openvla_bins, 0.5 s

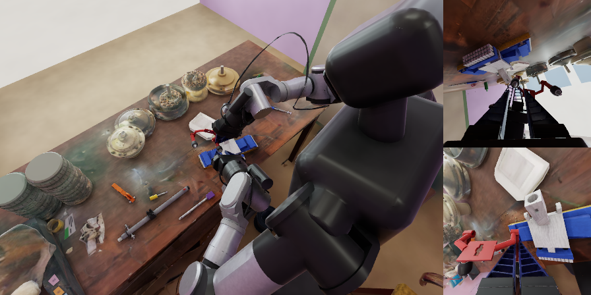R -18 -25 959, -47 42 78, 88 18 43, 8. L -1 19 891, -29 -33 90, -95 -1 -31, 34. Camera 910, 0 -53 -85

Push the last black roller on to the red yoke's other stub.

128 128 128 128 128 128 0 116 127 121 93 107 184 86
